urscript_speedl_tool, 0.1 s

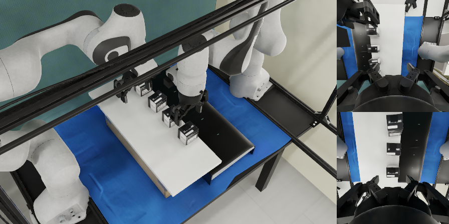R 72 951 749, 0 100 1, 77 -1 63, 85. L -103 875 786, 1 100 0, -79 1 -62, 85. Camera 1258, 0 78 63, 100 0 0

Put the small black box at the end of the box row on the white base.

speedl(in_tool([0.000, 0.000, 0.000, 0.00, 0.00, 0.00]), a=5) # right
rq_move(0) # right
speedl(in_tool([0.000, 0.000, 0.000, 0.00, 0.00, 0.00]), a=5) # left
rq_move(0) # left
